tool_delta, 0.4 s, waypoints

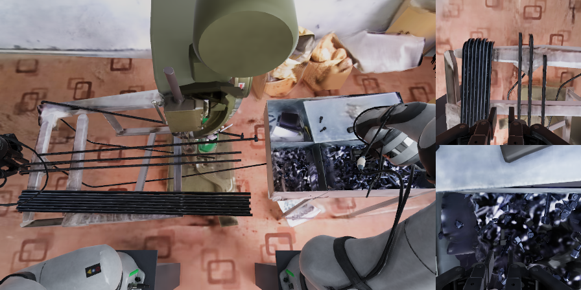R 529 992 343, -15 99 -2, 99 15 4, 22. L -588 786 260, 1 100 0, -6 0 100, 19. Camera 1130, 0 92 38, 100 0 0

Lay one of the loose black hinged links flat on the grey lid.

R502500556502501499499 L500500500500500500499
